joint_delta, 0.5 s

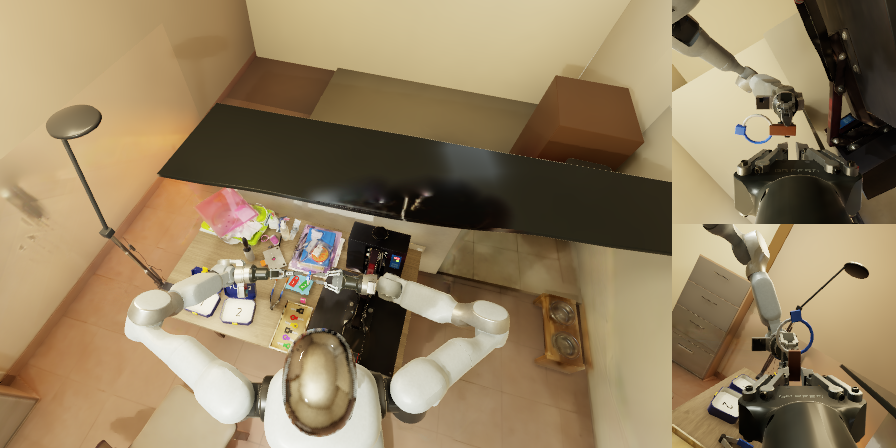R joints 5 36 -72 105 39 32 -11, 426 47 330, 17 98 0, 86 -15 49, 17. L joints -25 -33 105 -83 58 -17 -75, 442 91 327, -4 -100 7, 46 -8 -88, 12. Camera -101 -20 1455, 56 -2 -83, -2 -100 1

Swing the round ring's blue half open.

R485493565451302475554484 L587365420676496491442488
